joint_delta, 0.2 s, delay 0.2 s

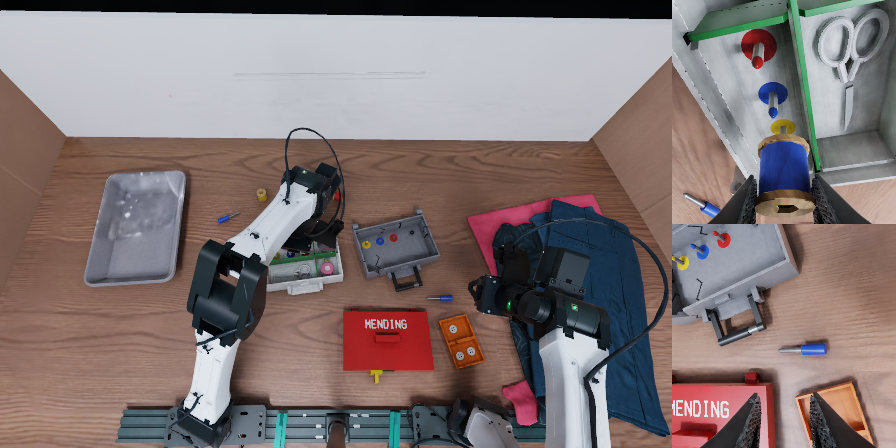R joints -20 64 52 -56 -22 -9, 250 -276 175, 47 23 -85, -6 -95 -29, 22. L joints -27 129 108 -77 -15 67, 383 118 89, 0 30 -95, -100 6 2, 25. Camera 41 18 876, 45 -1 -89, 0 -100 1

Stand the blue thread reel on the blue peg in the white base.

R500500500500500500499 L485528497518448485494
